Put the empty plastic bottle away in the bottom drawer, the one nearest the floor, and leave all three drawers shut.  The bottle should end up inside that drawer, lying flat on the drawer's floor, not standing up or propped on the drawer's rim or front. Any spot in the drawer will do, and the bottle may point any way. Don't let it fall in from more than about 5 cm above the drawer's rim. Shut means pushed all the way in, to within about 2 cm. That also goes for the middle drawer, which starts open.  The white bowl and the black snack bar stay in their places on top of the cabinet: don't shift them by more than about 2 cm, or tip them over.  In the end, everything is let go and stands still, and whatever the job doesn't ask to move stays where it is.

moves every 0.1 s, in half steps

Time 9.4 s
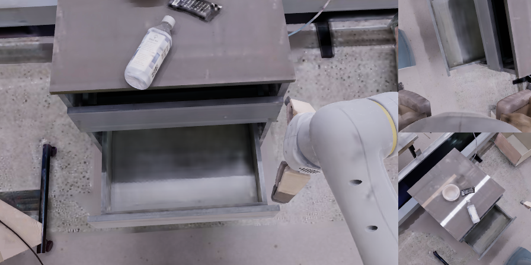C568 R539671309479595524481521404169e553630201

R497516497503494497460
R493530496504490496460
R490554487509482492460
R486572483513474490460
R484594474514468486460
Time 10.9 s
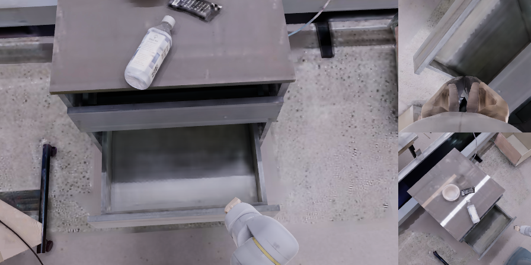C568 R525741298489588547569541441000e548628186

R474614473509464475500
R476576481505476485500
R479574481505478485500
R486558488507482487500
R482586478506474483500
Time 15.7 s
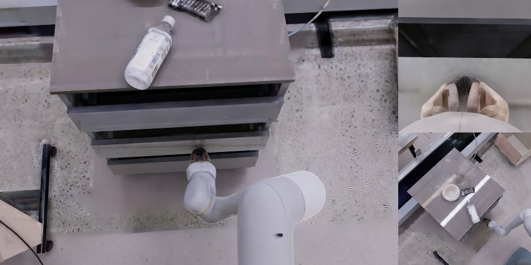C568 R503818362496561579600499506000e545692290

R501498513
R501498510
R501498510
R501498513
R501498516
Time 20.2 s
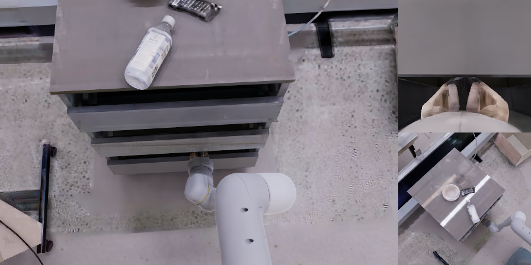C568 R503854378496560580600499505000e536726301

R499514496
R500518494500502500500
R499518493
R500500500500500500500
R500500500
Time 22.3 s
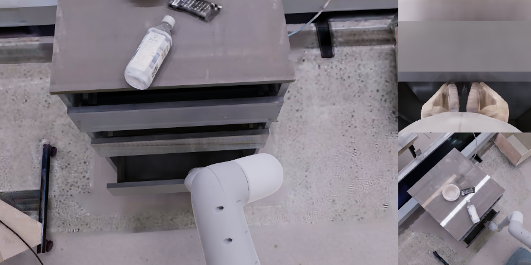C568 R504861353499590543600498505000e524708303

R502506410
R504506408
R502506407
R502506407
R502506407
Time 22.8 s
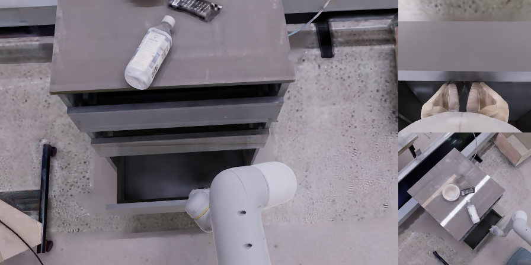C568 R505861336500590543600498505000e532708301

R505506407
R505506407
R505508407
R505508407
R505508407
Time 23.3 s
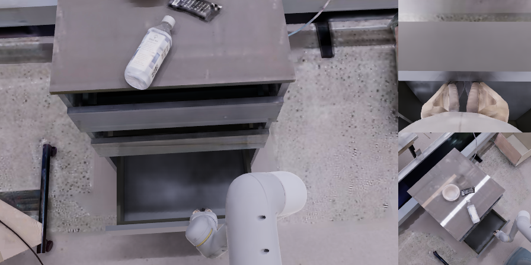C568 R506861314499590543600498505000e541712297

R505508410
R505508427
R503508445
R502506468
R502504484
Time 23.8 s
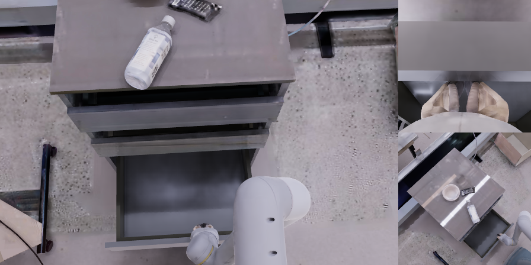C568 R507862302499591542600499505000e544716296

R502504493
R502504493
R502502493
R502502493
R502504493
R502504493
R501488501500500500540
R500474508500500500540
R498442524500500500540
R495420538501500501540
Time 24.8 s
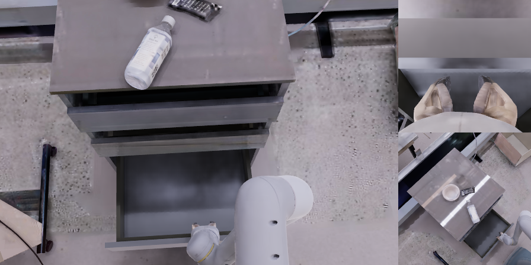C568 R507857302499592540600499505044e545710295

R488388542504502502540
R482370536504504499540
R475358535506504500540
R472356532506504500529
R475356529506506500513
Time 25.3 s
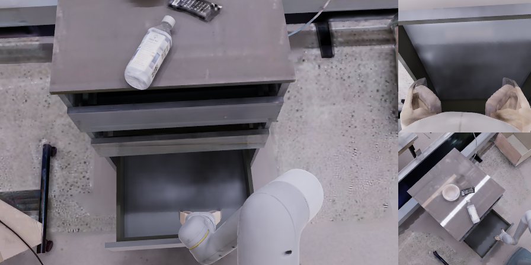C568 R503825309502591540600498499117e541676283

R472356532506504500500
R474356531506504500500
R474354531508506500500
R475354529508506500500
R474356528506504500500
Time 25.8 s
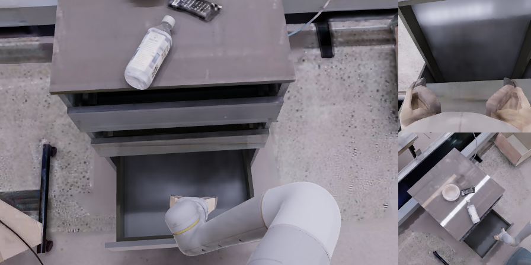C568 R498791314505591541600497493118e539648261

R474354531507506502500
R474354531508506500500
R477356528508506500500
R475356526507506502500
R477358525506508500500
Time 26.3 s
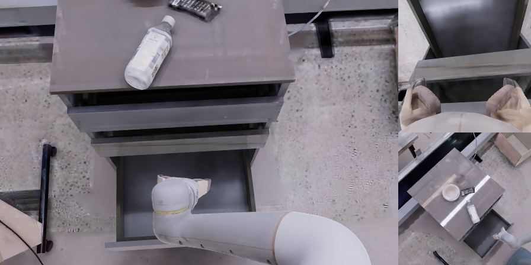C568 R493757320508590544599497488118e540634238

R477358525506508500500
R475360523504506502500
R478360524504506502500
R478362521506508500500
R477362519506508500500
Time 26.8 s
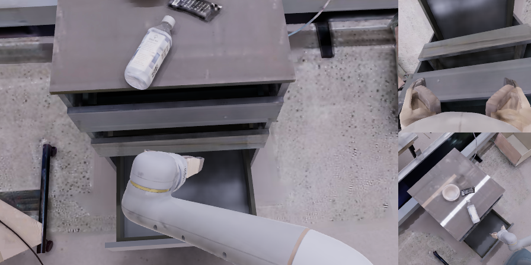C568 R488726324511589545598497482118e542631228

R474364525504506502500
R474366531504508502500
R468376545504510502500
R462384556504508502500
R457408582506510500500
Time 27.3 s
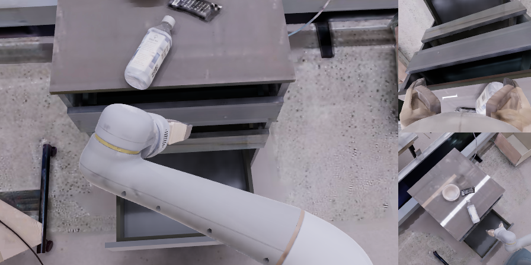C568 R481691336515587547596498473118e537631235

R454426599506512500500
R452464612504512499500
R452486618504512499500
R458508604501510499500
R465518585501508499500
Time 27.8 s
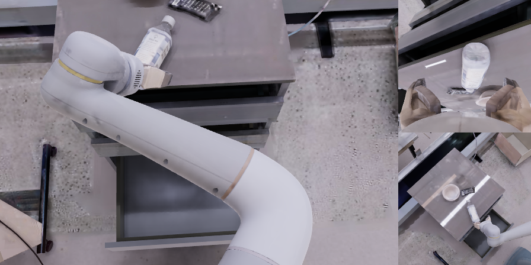C568 R472683363520585549593500463118e522636257

R479518562501506499500e448510538
R485514542e459502520
R490504518
R493502504
hold
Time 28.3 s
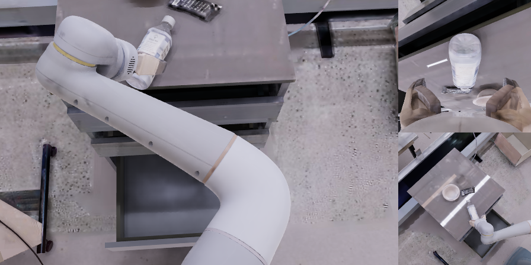C568 R469685370522584549592499461118e514638262

hold
R503514509
R507526519501502499500
R515546530
R520558539
R525564540
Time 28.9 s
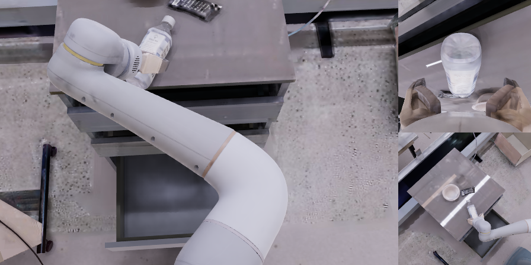C568 R470694376521584550592500461118e514640265

R525562540e490512518
R519550532e490508512
R511536520
R503520509
R506510503
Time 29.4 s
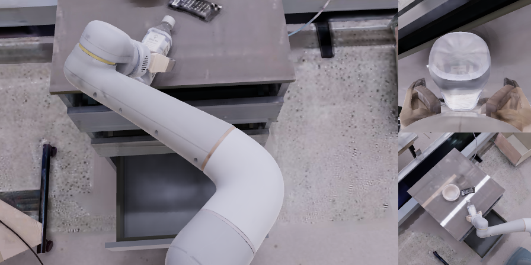C568 R473703382522584550592499461118e512642268

R506502500
R504502502
R504502502
R504502502
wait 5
R501500499500500500460
R501500499500500500460
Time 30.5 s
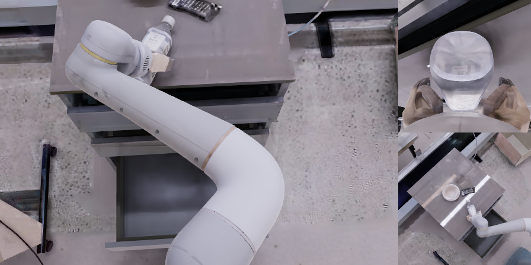C568 R474703382523584550592499460095e512642268

R500500500501500501460
R499500499500500500460
R499500499501500499460
R499500499501500499460
R497500497500500500460
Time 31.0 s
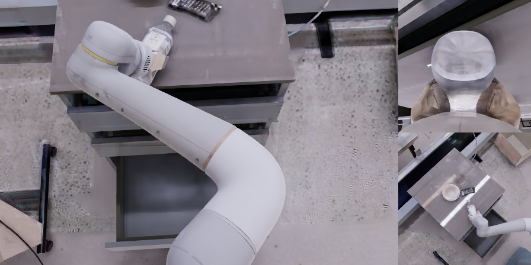C568 R474703383523583550591499459061e512642268

R497502497500498500460
R496502498500498500460
R497490497
R497480497
R496460493
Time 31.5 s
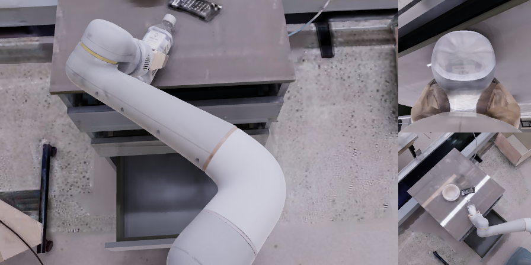C568 R474700382523583550592499460061e512642268

R496444490
R496442482
R496448476
R496462476
R495474480
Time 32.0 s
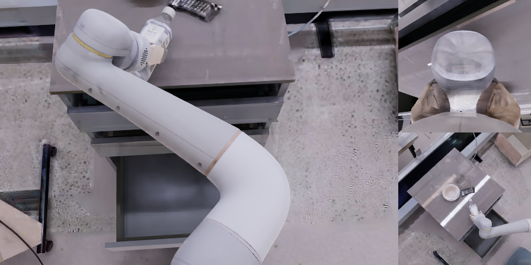C568 R475689378523583550592499460061e513639264

R496488487
R494496494e492492491
R496500496e492494494
R494496497
R494498497
